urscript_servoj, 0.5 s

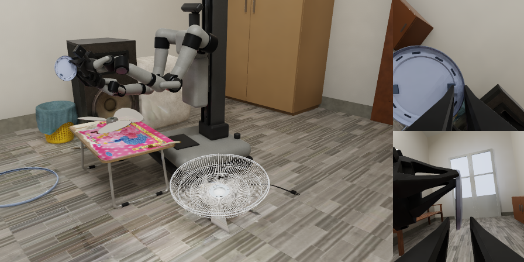R joints -6 -6 -21 -89 5 -23 1, 664 21 663, 82 28 49, 38 -92 -11, 27. L joints -23 -5 12 -98 47 58 -28, 685 36 729, 59 -80 13, -64 -36 68, 13. Torso joints 199. Base. Camera 989 1698 968, -47 -81 -34, -87 50 0
servoj([-0.0997, -0.0979, -0.3733, -1.5475, 0.0855, -0.4032, 0.0142]) # right
rq_move(179) # right
servoj([-0.3954, -0.0908, 0.2084, -1.7029, 0.8263, 1.0168, -0.4922]) # left
rq_move(218) # left
set_torso([0.199])
set_base([0.000, 0.000, 0.0000])

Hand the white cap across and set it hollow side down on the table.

servoj([-0.1375, -0.1766, -0.3279, -1.4675, 0.0628, -0.3983, -0.0189]) # right
rq_move(180) # right
rq_move(255) # left
set_base([0.000, 0.000, 0.0002])
